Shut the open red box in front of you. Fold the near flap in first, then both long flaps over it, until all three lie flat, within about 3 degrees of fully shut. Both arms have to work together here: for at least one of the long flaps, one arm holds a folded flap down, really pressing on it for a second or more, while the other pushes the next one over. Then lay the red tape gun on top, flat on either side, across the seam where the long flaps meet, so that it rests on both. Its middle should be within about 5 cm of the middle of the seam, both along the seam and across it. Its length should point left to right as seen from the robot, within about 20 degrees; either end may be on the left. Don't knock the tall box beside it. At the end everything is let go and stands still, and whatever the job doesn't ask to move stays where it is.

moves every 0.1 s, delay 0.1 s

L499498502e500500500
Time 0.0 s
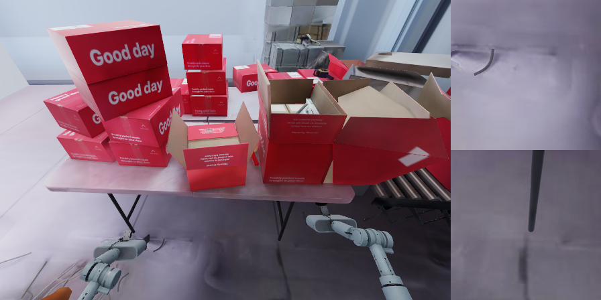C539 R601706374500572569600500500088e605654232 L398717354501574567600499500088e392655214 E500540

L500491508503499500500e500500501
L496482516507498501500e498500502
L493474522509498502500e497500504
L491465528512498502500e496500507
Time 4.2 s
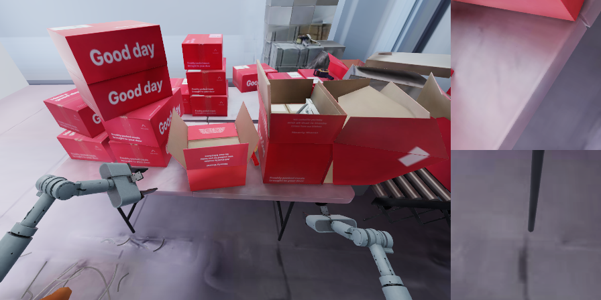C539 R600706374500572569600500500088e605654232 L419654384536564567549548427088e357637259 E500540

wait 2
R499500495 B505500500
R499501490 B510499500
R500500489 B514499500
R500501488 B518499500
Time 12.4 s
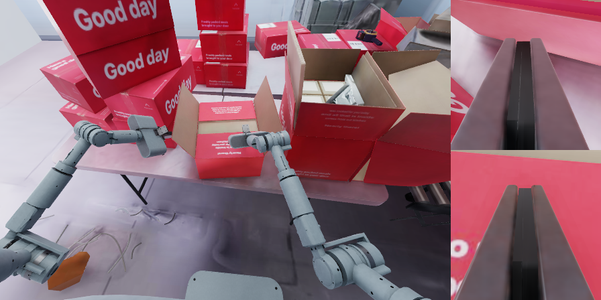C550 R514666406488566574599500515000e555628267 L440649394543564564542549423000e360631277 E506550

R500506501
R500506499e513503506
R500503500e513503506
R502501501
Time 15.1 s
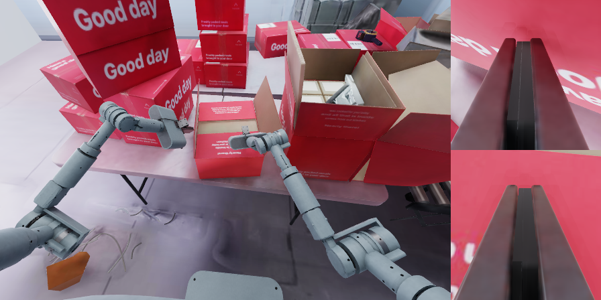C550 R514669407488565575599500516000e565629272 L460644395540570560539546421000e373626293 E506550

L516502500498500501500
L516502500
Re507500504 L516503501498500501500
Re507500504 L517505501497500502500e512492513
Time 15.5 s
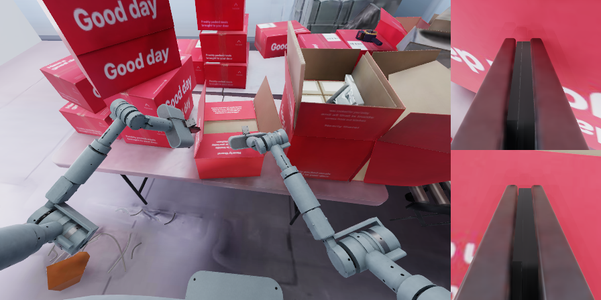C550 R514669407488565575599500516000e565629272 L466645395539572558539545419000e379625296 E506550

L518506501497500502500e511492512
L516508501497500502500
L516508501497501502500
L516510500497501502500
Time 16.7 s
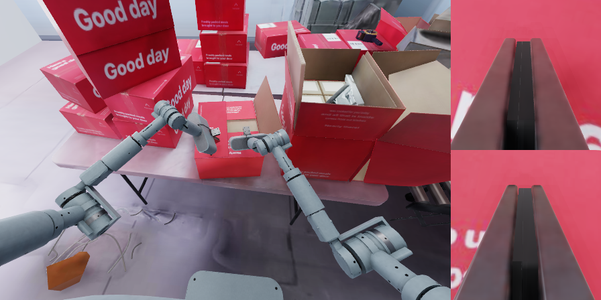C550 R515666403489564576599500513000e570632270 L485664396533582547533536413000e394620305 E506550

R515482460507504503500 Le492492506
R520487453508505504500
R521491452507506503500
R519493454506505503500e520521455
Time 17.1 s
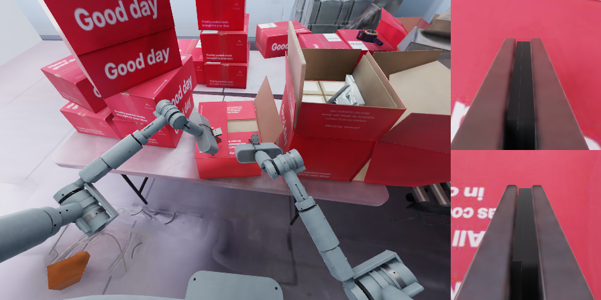C550 R525658389493554584600503506000e578644255 L490664398534582546532536412000e397618310 E506550

R520494464506504504500e522516462
R521497474505503502500
R521498483505504503500 Le495495504
R521498491505505505500 Le495495504
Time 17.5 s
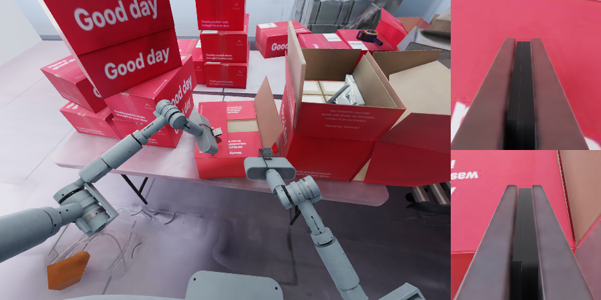C550 R534655374496547588600508500000e585650239 L490664398534582546532536412000e397618310 E506550

R531500500507506506500
R540500506509508508500
R540503507507508507500
R533502508506506505500
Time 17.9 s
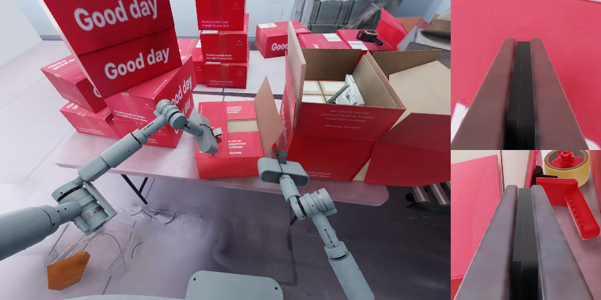C550 R548654375501536593598519492000e590652231 L490664398534582546532536412000e396617310 E506550

R522501506504504504500
R515502503502502503500
R507501501
R502501500e496500497
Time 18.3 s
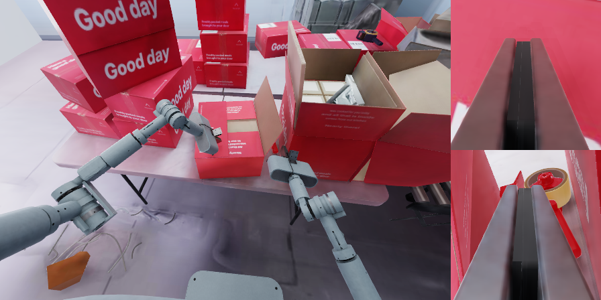C550 R556654377504530595596525488000e593653228 L490664398534582546532536412000e396617311 E506550

Re495500498
hold
hold
hold
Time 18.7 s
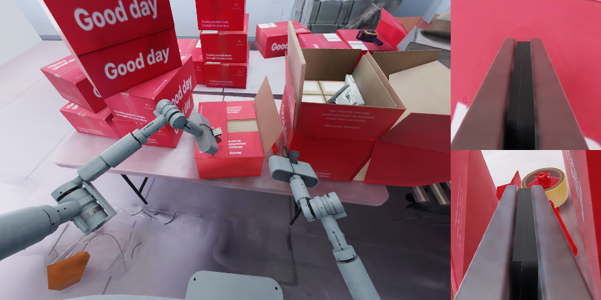C550 R557654377504530595596525488000e592653228 L490664398534582546532536412000e396617310 E506550

R499500508 L500505500
R498499517 L500510500
R497499526 L500508500
R496497532 L500506500
R495497530 L500505500
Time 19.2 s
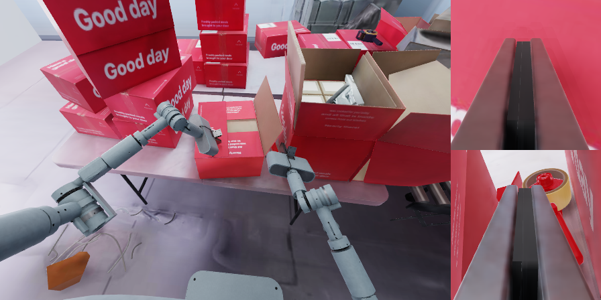C550 R556656385504531595596525487000e590652234 L490666398534582546532536412000e396618310 E506550

R493497526 L500504499
R487493515500500497500 L500504500
R481491505500499494500 L500504500
R482494501499498495500 L500502499
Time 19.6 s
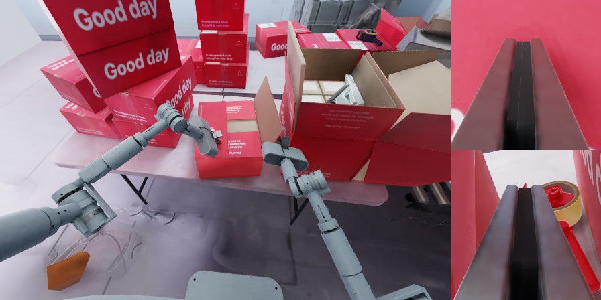C550 R552653394505531595597522488000e586649243 L490668398534582546533536413000e396618310 E506550

R486496500498498496500
R489496500498498496500
R489496500498498496500 Le497496503
R489497500498498495500 Le497496503
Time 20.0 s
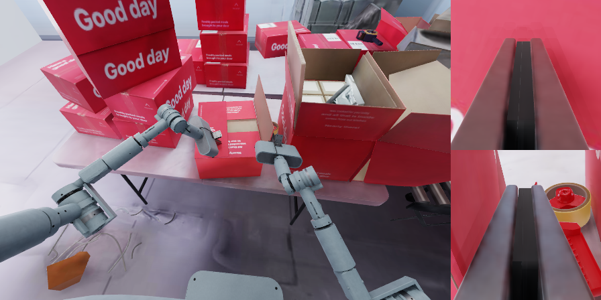C550 R546651394505533594598514490000e584648246 L490668398534582546532536413000e396618309 E506550

R488497500498498495500
R488498500498498496500
R487499500498498496500
R486500500498498496500
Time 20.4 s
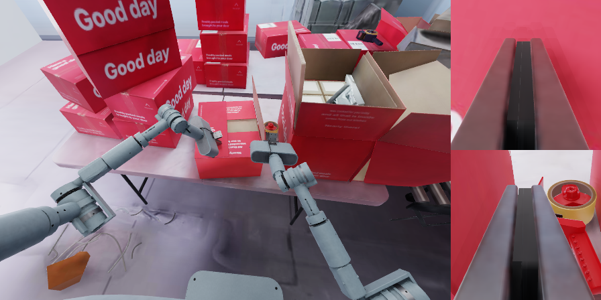C550 R541651394504536593599507493000e581647249 L490668398534582547532536413000e395618310 E506550

R486500500497498496500
R486501500497499497500
R486502500498499497500
R485504499497499498500e497495510
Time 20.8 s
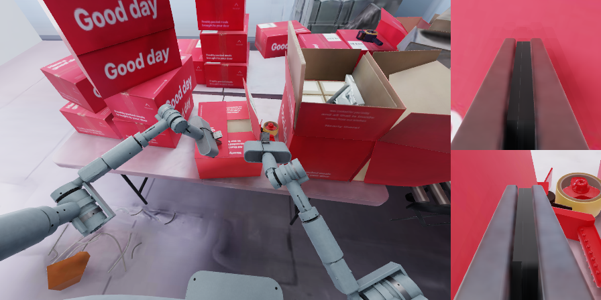C550 R535652394504539592600501495000e578645252 L490668398534582547532537413000e395617310 E506550

R485505500496499500500e497495511
R485506500497499500500
R485508499497500500500
R483514498497500500500
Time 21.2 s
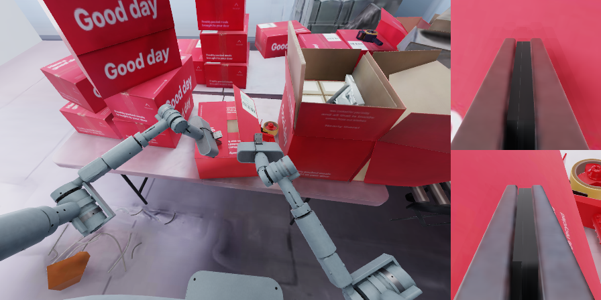C550 R529655393504544590600500496000e576644255 L490668398534582547532537413000e395617310 E506550

R481517497497500500500e496496507
R487512489498497500500e510502501
R494504484501493500500
R501500472502489500500 L498493499
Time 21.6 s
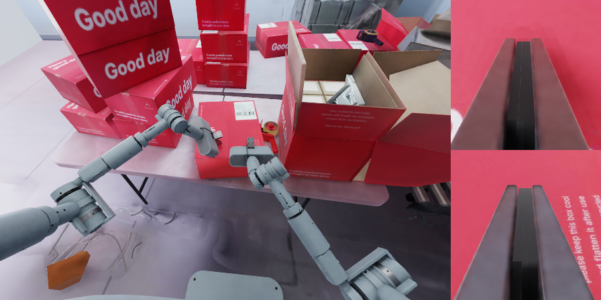C550 R522659391501546589600500499000e577643255 L490668398534582547532536413000e395617310 E506550

R505497461503486500500 L496486497
R511499455504488500500 L492478495
R514502451503491500500 L489472494
R516503447502494501500 L487478493500502502532
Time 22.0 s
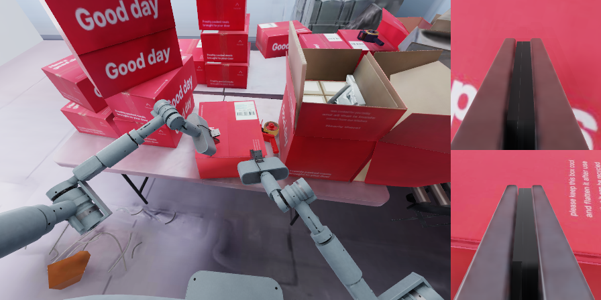C550 R525658374485543589599500517000e594650242 L487662396534582546532536412000e392616311 E506550

R518504444503495501500 L486486493498504503532
R519505442503495500500 L477491488495508506519
R519506442502496500500 L469493483492511510500
R518505444502496501500e530494440 L463493482491512512500
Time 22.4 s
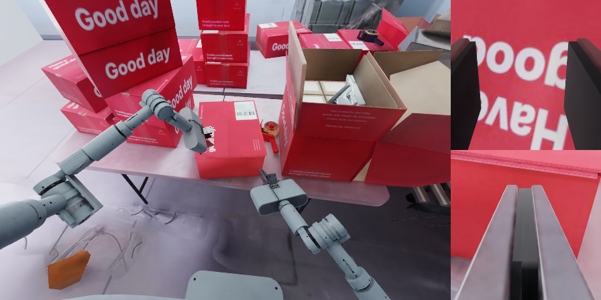C550 R532659350477538590597500525000e610652221 L479656391531587538521532408033e386611313 E506550

R518505445503496500500e529490439 L459492480491513512500e486483507
R516506454502497500500 L457494479490514512500e488486505
R512505462 L459493478490514512500
R509504474500499500500 L460493479491513512500
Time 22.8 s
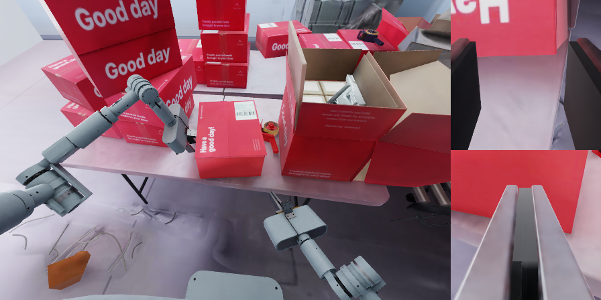C550 R539661329472535590595500530000e622649199 L461654381520596518495519402033e380603317 E506550

R505502483501498500500 L461494481491512512500
R503502492 L468495484492510510500
R501501498e493500491 L474496487494508508500e499498501
Re491501492 L482497491496506505500e502504499
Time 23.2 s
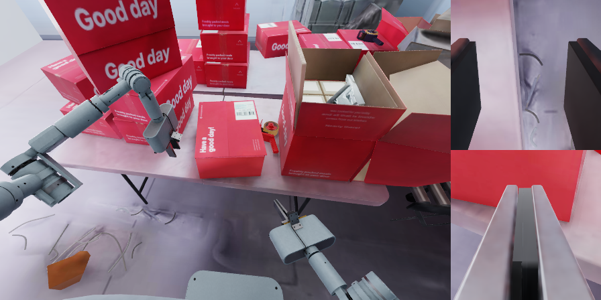C550 R541661323470533589595499532000e627646192 L445651373505600503476504403033e376597319 E506550

L491498495498504502500
L496499498
L499500500
hold
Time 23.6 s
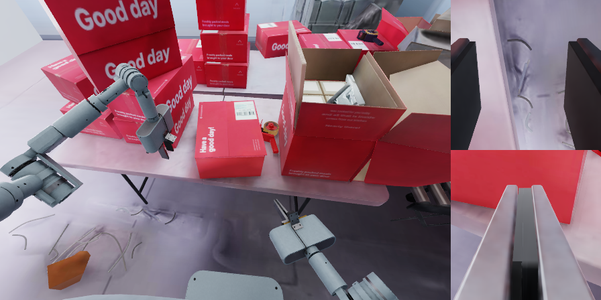C550 R540660323470533590595499532000e625646190 L440651371501600500472500404033e376597319 E506550

hold
B505498497
B510496494
B515495491
B518494490
B519493488
B519493488
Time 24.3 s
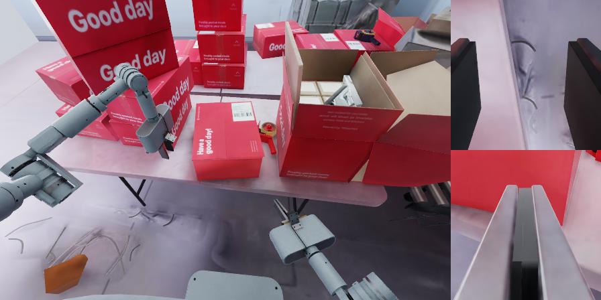C551 R539659325469533589594499533000e625645194 L438650372501600500473500404033e374596319 E506550

B518493488
B518493488
B518493489
B518493489
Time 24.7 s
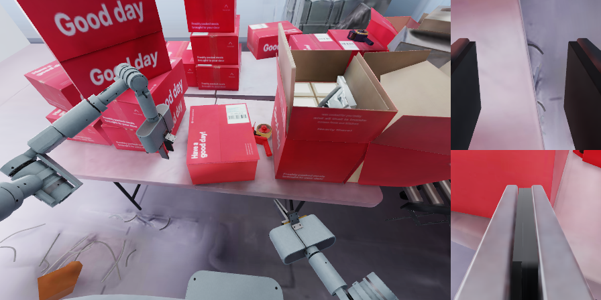C551 R540659322471533590595499531000e623645189 L440650371501600500471500404033e375596319 E506550

B519493489
B519493488
B519493488
B519493488
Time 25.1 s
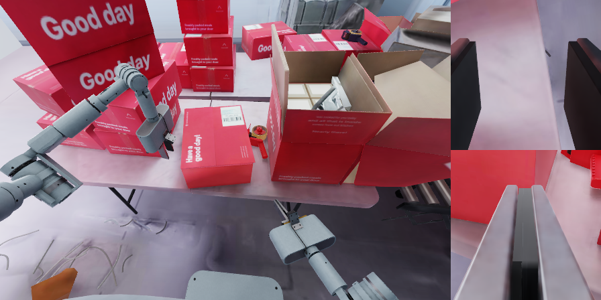C550 R539659324469533589595499533000e624645192 L438650371501600500473500404033e374596318 E506550

B519493488
B518494488
B518494489
B518494489
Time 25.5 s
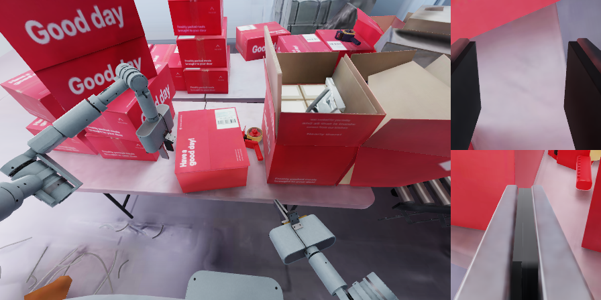C550 R536660323471533590595499531000e619645189 L437650372501600500471500404033e372596321 E506550

B519493488
B519493488
B519493488
B519493489
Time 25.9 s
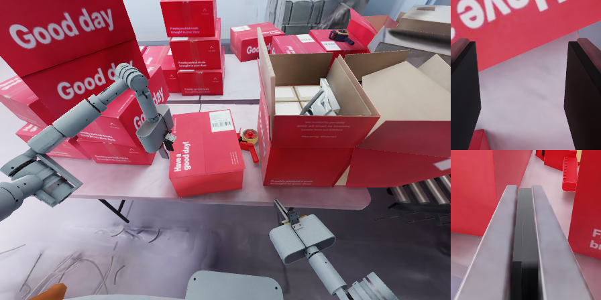C551 R539658323470533589595499532000e623643190 L439648371501600500472500404033e374594318 E506550

B519493489
B519493488
B518493488
B518493488
